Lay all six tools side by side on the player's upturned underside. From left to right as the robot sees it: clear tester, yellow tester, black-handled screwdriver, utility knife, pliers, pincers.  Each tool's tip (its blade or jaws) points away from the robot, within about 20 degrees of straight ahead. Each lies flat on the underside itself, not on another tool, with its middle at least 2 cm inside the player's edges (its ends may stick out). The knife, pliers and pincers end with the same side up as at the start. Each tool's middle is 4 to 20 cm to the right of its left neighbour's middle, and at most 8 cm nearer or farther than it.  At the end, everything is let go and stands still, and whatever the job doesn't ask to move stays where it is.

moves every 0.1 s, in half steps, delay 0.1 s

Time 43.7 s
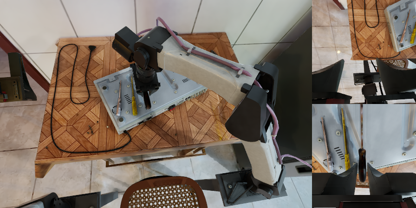C563 R500629329494596529598500520025 L420593301494587548599499514086

R505528511512510497490
R508524508509508496490
R505510511512506497490
R503504512512506497490
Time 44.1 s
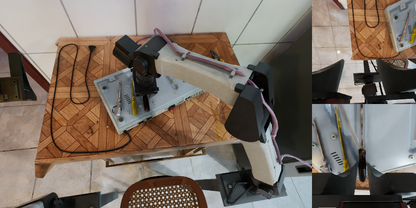C563 R500635329495596529599500517025 L420593301494587548599499514086

R505498511512506497490
R505498511512506497490
R505498511512504497490
R504498509512504497490
R506498509511506495490
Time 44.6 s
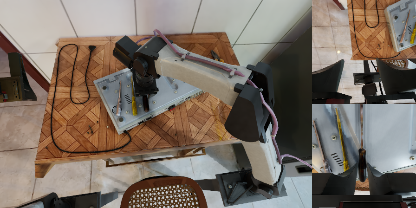C563 R499635330494595530599501517025 L420593301494587548599499514086

R506498509509506496490
R506498509509504496490
R506498509509504496490
R506498509509504496490
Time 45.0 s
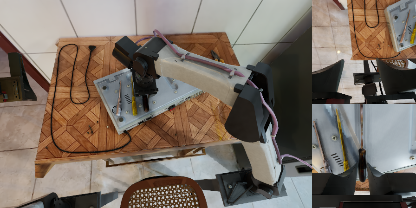C563 R499635330495595531599500516025 L420593301494587548599499514086

R508500508507504496490
R508500507506504499490
R508500507506504499490
R508500507505504497490
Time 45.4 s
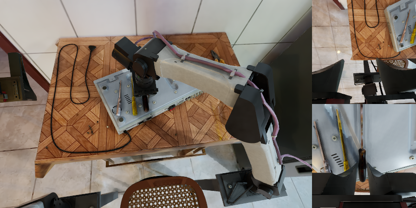C563 R499635330495595532599500516025 L420593301494587548599499514086

R508500507503504497490
R506500507
R510488508
R512476510
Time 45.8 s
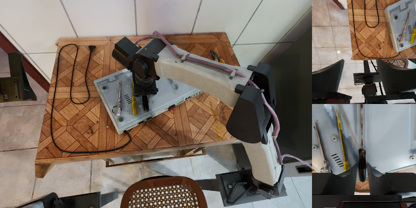C563 R499635330495594533599500515025 L420593301494587548599499514086

R519478512
R526480515
R523486511
R523492511
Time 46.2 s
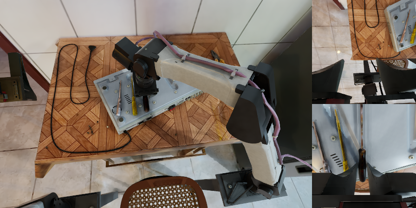C563 R500635330496594533599499515025 L420593301494587548599499514086

R521496512
R519500512
R519500512
R519500512
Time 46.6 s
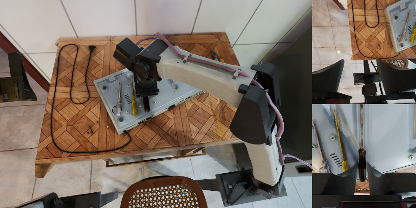C563 R500635330495594533599500515025 L420593301494587548599499514086

R519500512
R519500512
R519498512
R519500512
R519500512
R519500512
R515500511501500496540
R508500508501500496540
R506498509502500498539
R504496509502500498510
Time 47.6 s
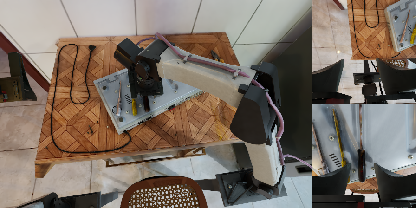C563 R500636330495594534599500515064 L420593301494587548599499514086

R504494509502500498505
R504494509
R504470507
R502448508
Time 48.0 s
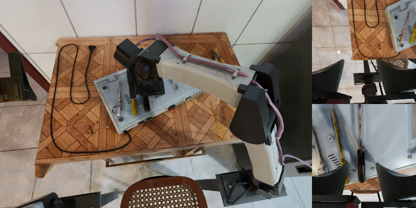C563 R501636330497594533599498515071 L420593301494587548599499514086

R495422513
R491408516506500507500
R517410531506498507500
R545418545505498505500
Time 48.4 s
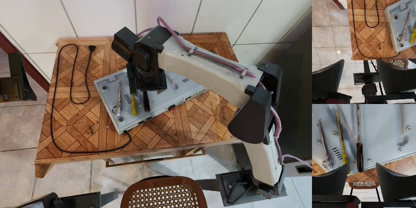C563 R502626329498594533599497515071 L420593301494587548599499514086

R593440568503496503500
R619442586503494505500
R636444587504488507500
R637444584506484511500
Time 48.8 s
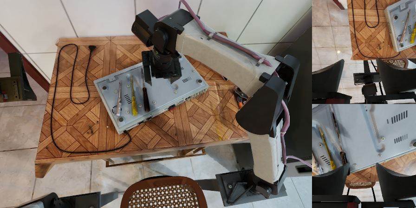C563 R517622341502595532599494512071 L420593301494587548599499514086

R634452577504478509500
R633458573504476507500
R629462574504474507500
R629462574504474509500
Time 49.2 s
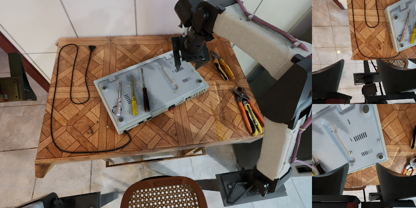C563 R542620356500595531599495514071 L420593301494587548599499514086

R626460579506474509500
R623460585508474510500
R622474588506474509500
R623494583501474506500
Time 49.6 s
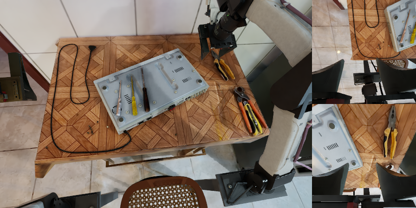C563 R567616370497594533598496519071 L420593301494587548599499514086

R608524579501476506500
R594542573504478507500
R558552549502480508500
R529554530504482507500
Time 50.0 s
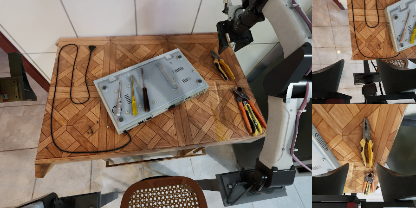C563 R589625383495595530597497524071 L420593301494587548599499514086

R506540519506484507500
R495532503502486508500
R492504500504490507500
R490486502506492509500
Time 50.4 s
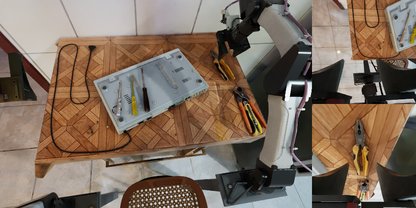C563 R591634385494595529596497528071 L420593301494587548599499514086

R489472505508494508500
R489466506508494508500
R491466506508496507500
R491466506508496507500
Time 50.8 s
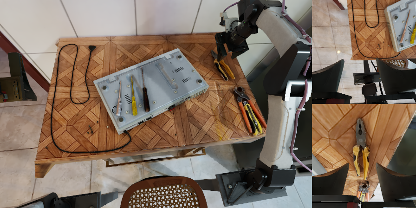C563 R591636384493596529596498529071 L420593301494588548599499514086

R493466508510496506500
R495466507509496504500
R499470504507498503500
R501478504
